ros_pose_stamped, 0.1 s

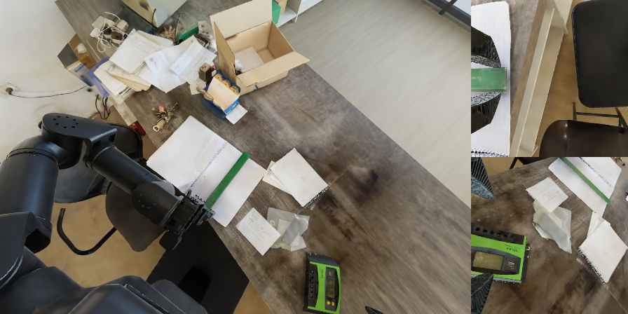R 219 -409 172, 28 58 -76, 56 -74 -36, 89. L 222 115 22, 15 -1 -99, 8 100 1, 33. Camera 251 -11 813, 26 17 -95, 53 -85 0
right_pose: {position: {x: 0.2191, y: -0.4093, z: 0.1716}, orientation: {x: -0.906, y: -0.246, z: -0.226, w: 0.259}}
right_gripper: {position: 0.0893}
left_pose: {position: {x: 0.2222, y: 0.1153, z: 0.0224}, orientation: {x: 0.042, y: 0.996, z: 0.000, w: 0.073}}
left_gripper: {position: 0.0331}

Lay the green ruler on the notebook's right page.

right_pose: {position: {x: 0.2192, y: -0.4095, z: 0.1717}, orientation: {x: -0.906, y: -0.246, z: -0.226, w: 0.259}}
right_gripper: {position: 0.0880}
left_pose: {position: {x: 0.2202, y: 0.1145, z: 0.0193}, orientation: {x: 0.042, y: 0.997, z: 0.000, w: 0.069}}
left_gripper: {position: 0.0499}
